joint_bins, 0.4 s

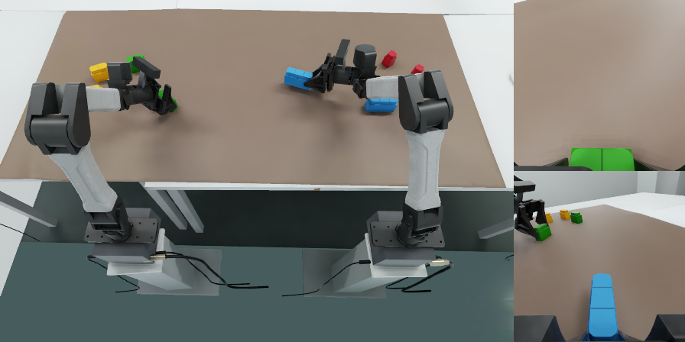R joints 13 136 87 27 -56 -13, 520 -151 45, 32 92 -21, 93 -35 -9, 28. L joints 1 108 57 9 32 24, 445 339 23, 64 -51 -58, -62 -78 1, 73. Camera -222 18 860, 44 1 -90, 1 -100 0

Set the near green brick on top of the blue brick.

152 131 128 141 156 138 0 128 128 128 128 128 128 251
